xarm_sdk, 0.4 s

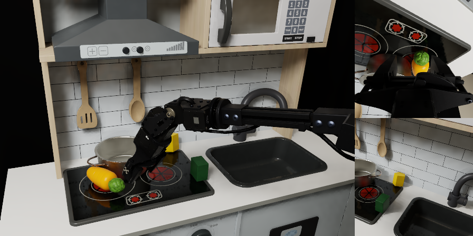R 310 180 137, 44 26 -86, -49 87 1, 49. Camera -190 334 467, 84 -38 -39, -40 -92 3
arm.set_servo_cartesian([309.7, 180.4, 137.2, 179.2, 30.6, -151.1])
arm.set_gripper_position(740)

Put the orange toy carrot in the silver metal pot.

arm.set_servo_cartesian([319.7, 195.5, 133.2, 179.3, 32.2, -149.0])
arm.set_gripper_position(726)
